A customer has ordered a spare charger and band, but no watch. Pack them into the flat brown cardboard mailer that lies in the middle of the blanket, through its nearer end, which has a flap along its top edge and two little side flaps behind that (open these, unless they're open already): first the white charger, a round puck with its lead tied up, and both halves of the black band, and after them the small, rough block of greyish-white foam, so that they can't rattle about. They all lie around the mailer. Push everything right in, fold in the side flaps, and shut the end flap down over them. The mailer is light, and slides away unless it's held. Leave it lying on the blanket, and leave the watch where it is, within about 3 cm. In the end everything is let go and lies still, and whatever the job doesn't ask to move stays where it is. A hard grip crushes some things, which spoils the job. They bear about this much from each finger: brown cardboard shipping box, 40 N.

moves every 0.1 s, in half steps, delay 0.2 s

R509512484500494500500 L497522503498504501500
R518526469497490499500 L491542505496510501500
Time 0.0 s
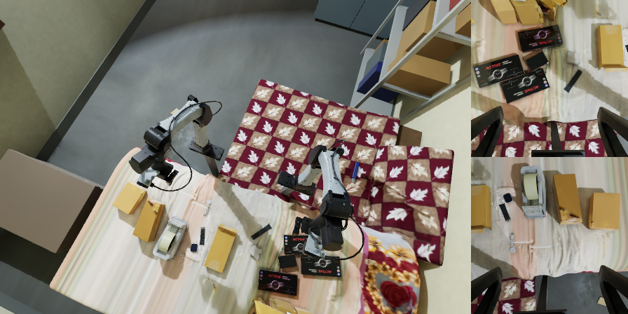C573 R418735297482588457408500539098 L571735238482589459407498536098

R534548439497480499500 L484574515495518504492
R547562422497476497500 L477590524491526505493
R556570414497472497495 L471604531490532508491
R556576412496472495495 L467608532490534508494
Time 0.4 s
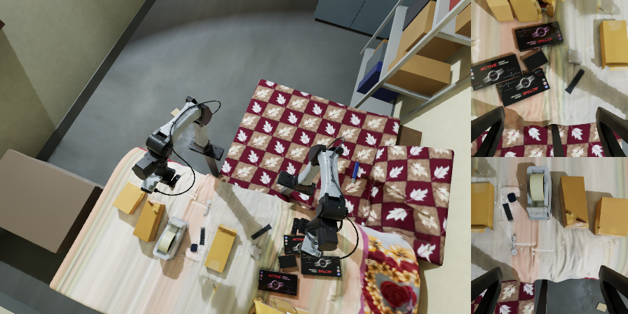C573 R421741290485588455405500532098 L570746237480589459408498539093

R558578413498472494495 L465610531490536508492
R560576412497470493500 L463610532492538507494
R564576411497468493500 L461608532493540509492
R566576410497468493500 L460608530491540510494
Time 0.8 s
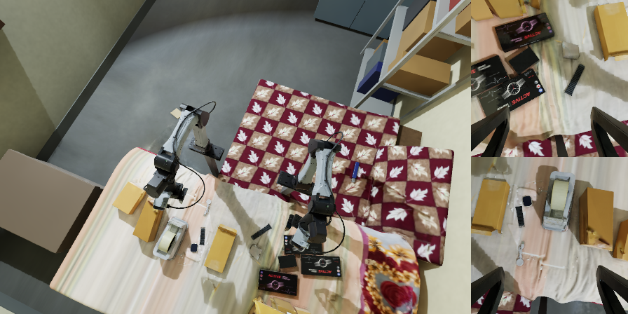C573 R429754275492587451401501517093 L567767241473586458414498551083

R567578412497466493494 L460608530491540510492
R567578412498464494494 L460608530491540510494
R567578414498464494495 L460610530491540510492
R568576411496462495500 L461614532495540508494
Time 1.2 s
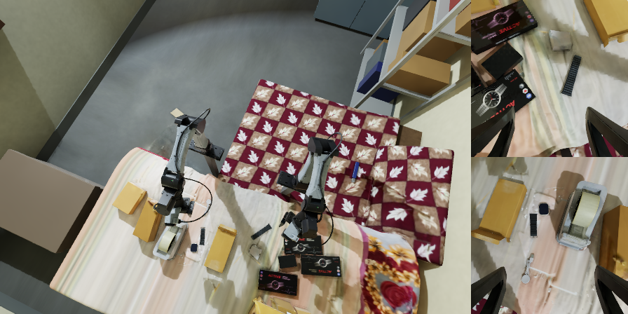C573 R438767259502586449400503502088 L563788244463583459423498564073

R568574411496462495500 L463612536497538508493
R569568407493462494500 L464604535497536508495
R567554397490462495495 L469582531498532507495
R567546392485460495495 L473566530500528506500
